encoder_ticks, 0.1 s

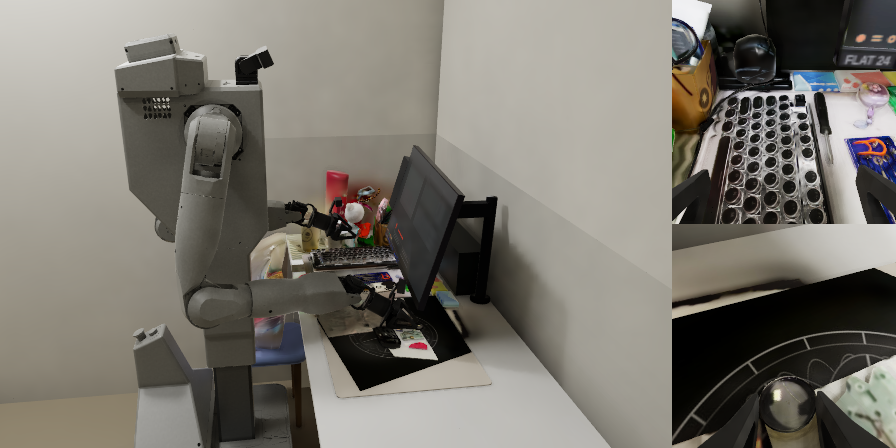R joints 11 -16 15 99 -30 -13 -37, 550 -250 21, 86 -27 -44, -33 -94 -5, 35. L joints -32 4 2 -125 5 26 0, 440 235 131, 92 -3 -38, -2 -100 2, 89. Camera 113 -1745 893, 13 93 -34, 99 -14 0
2178,1865,2222,3177,1705,1898,1628,35,1687,2090,2068,625,2108,2344,2053,89

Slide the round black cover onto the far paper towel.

2183,1863,2224,3193,1706,1891,1625,29,1687,2090,2068,625,2108,2344,2053,90
